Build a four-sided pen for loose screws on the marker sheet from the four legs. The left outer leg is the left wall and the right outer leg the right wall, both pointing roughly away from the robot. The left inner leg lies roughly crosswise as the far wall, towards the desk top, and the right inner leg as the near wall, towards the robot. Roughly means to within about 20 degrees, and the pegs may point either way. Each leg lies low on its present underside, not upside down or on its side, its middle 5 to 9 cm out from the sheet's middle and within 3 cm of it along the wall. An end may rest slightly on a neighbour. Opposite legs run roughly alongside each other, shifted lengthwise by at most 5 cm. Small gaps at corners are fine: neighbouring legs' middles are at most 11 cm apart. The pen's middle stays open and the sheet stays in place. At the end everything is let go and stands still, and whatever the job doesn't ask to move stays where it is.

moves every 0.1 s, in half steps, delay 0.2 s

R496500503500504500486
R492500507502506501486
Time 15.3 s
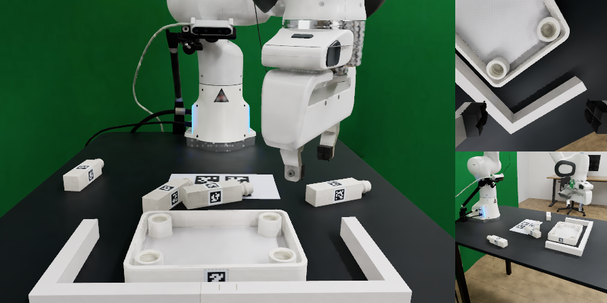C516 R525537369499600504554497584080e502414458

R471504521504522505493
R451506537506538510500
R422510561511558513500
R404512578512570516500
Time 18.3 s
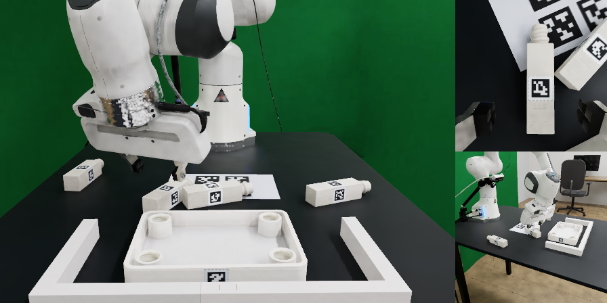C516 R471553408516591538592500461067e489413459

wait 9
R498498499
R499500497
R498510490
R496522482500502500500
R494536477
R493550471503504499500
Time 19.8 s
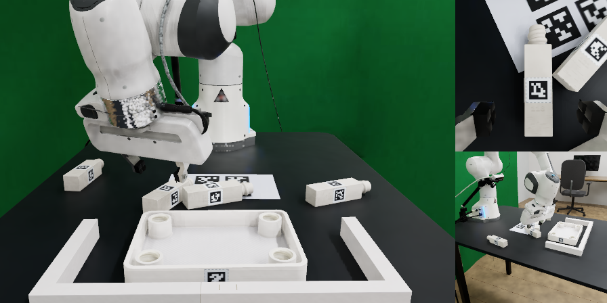C516 R472553408516592537592500460067e489414459

R493558471
R494560472
R495554475
R497546480
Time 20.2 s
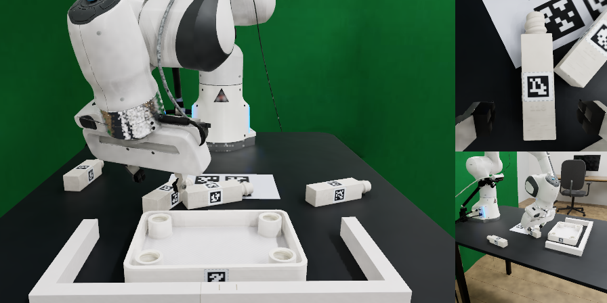C516 R471559407516592537591501458067e489417455

R496536482
R498526483
R497518485
R497514485
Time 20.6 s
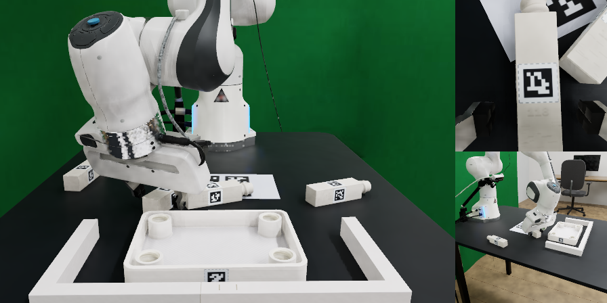C516 R471564406516591537591501458067e488420451

R497512485
R497510485
R496510486499498497460
R498510487499498497460
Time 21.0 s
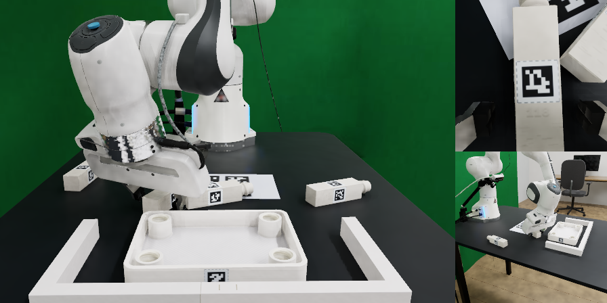C516 R471565406516591537591501458067e488421451

R498510487500498496460
R498510487500498496468
R498510487500498496472
R497510489500498496472
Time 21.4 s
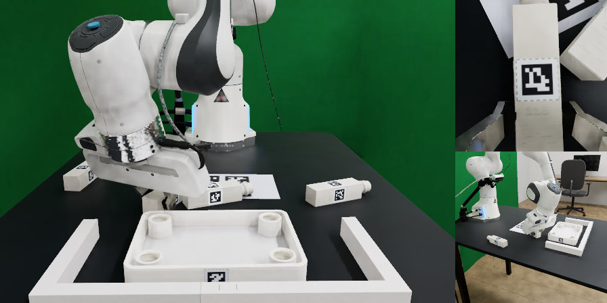C516 R471565405516592537590501457030e488421450

R497510489500498496472
R497510489
R497510489
R497510489
R497510489
R498510492
R498510495
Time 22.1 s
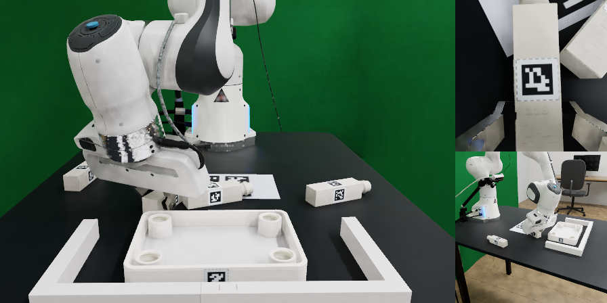C516 R471565405517592536591500458029e488421450

R499510497
R498510499
R500510500
R500510500
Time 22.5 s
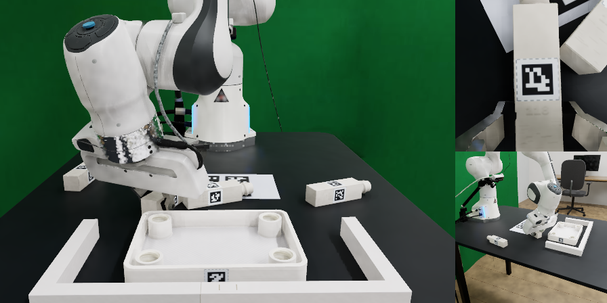C516 R471565404517592536591500458029e488421451

R500510500
R500502504
R498494508
R500460509
R499426511
R499402511
R497384510
R496400512499502502490
R500426518500504504490
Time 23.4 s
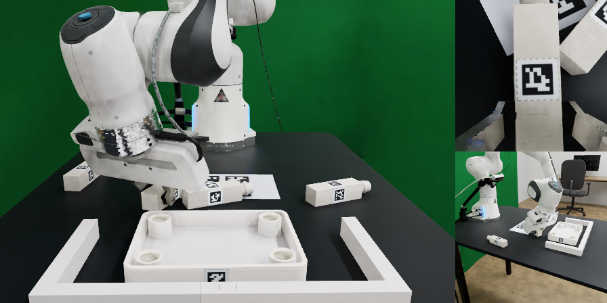C516 R471558403519591537590498457030e488419453

R508454527502520505490
R515474535503536506490
R527480551504558505490
R532478563502574505490
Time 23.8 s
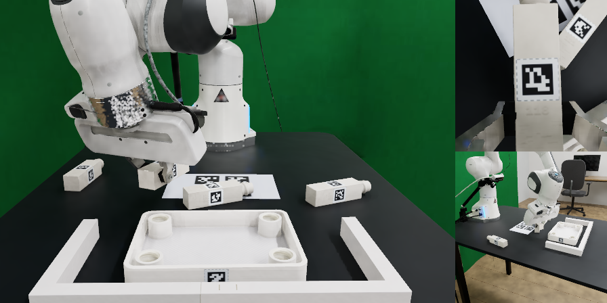C516 R472552402522591535587498451030e488415458

R533474590500584504490
R532470614500590504490
R532466648500592504490
R530464673500592504490
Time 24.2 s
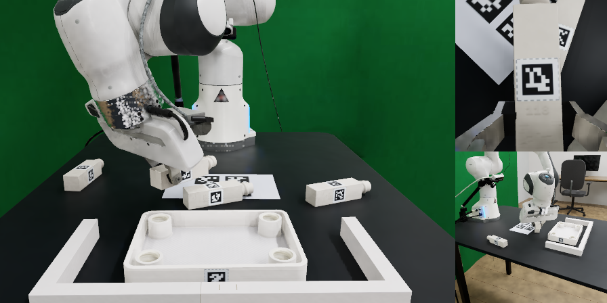C516 R476554409534591526562499422030e488412462

R530466695499588506490
R529470708500586504490
R525486683500568504490
R521500652498552504490
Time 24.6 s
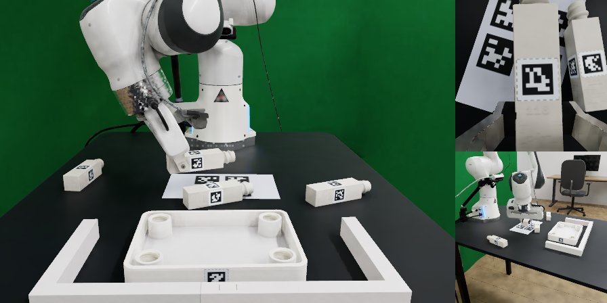C516 R479554432541591509521501402030e489406472

R514514596496530503490
R510526553496514503490
R506532523
R505540512
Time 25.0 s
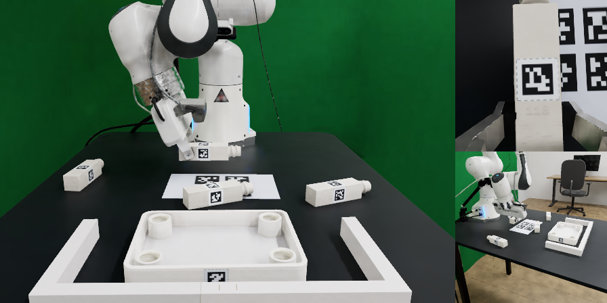C516 R481556450541591499498500400030e489403478

R503540506
R502538501
R500530500
R500522500
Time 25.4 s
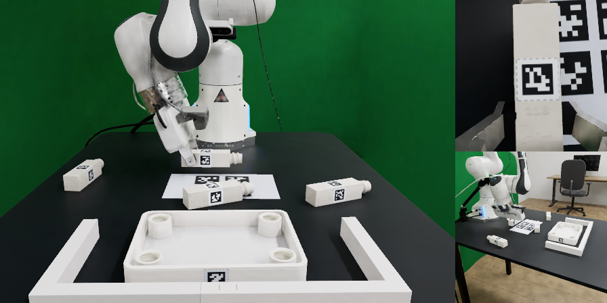C516 R482561452541591498497499400030e489406471

R499512502
R499506502
hold
hold
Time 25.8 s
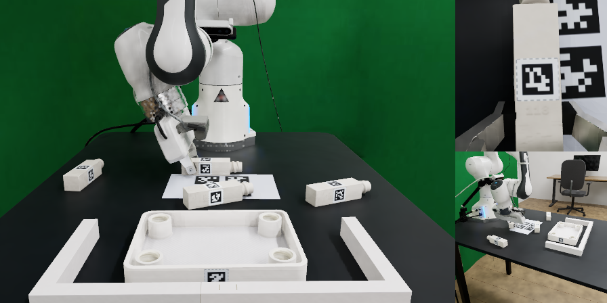C516 R482565452541591499497500400030e488409466

hold
hold
hold
hold
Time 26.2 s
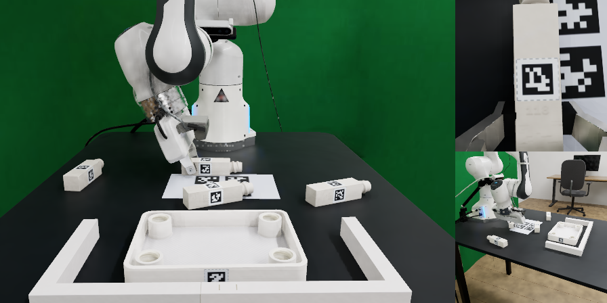C516 R482565452540591499498500400030e488409466

hold
hold
R501500503500500500540
R501498503500500500540
R501490503500500500540
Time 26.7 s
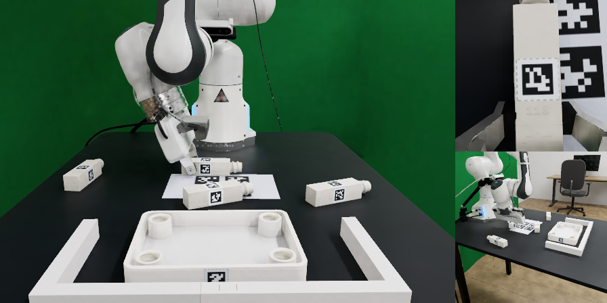C516 R482565452540592499498500400036e488409466

R502482501500500500523
R503448499500500500508
R503416499
R509398487499498497500
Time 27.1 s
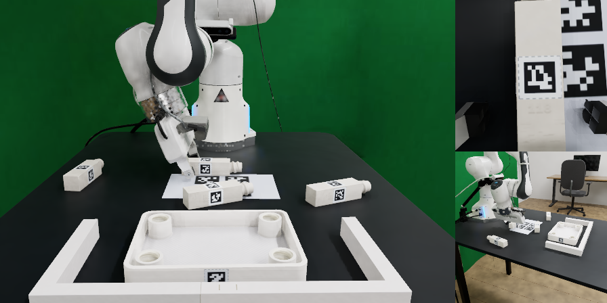C516 R481565452539592500499501400078e488408468

R518390478495496497500
R538410454493488496500
R550434436496478495500
R558460417498470495488
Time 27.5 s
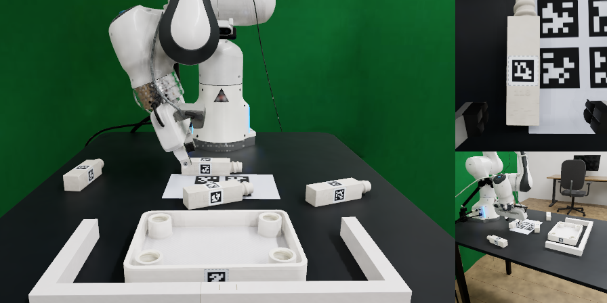C516 R481555446539592502503501400078e490403477

R560478400502464496488
R558488386504462497493
R554496382507462499500
R545510395509466500500
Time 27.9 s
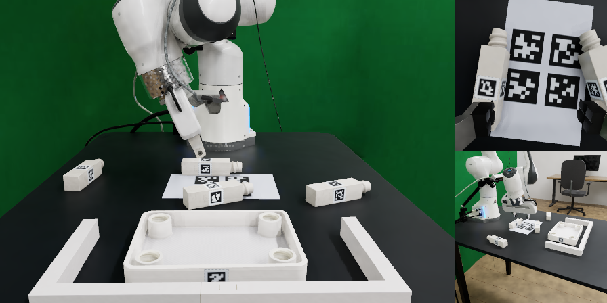C516 R488549433540592505520497402067e492402480

R536520408509470500500
R524534438509478500500
R514540462508486502500
R507534483508492502500
